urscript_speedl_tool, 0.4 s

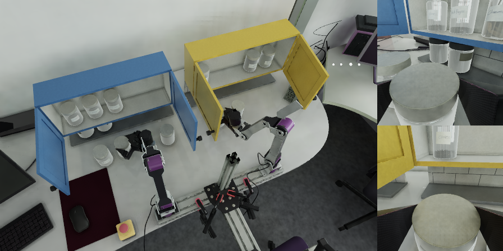R 190 1158 826, -41 34 85, 90 -1 44, 78. L -350 1163 616, -91 26 32, 34 2 94, 74. Camera 1273, 1 85 53, 100 -1 0

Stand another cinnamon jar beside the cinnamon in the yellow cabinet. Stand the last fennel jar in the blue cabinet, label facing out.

speedl(in_tool([0.229, 0.107, 0.040, -0.04, -0.01, -0.01]), a=5) # right
rq_move(147) # right
speedl(in_tool([0.106, 0.146, -0.089, -0.92, 0.03, 0.22]), a=5) # left
rq_move(157) # left
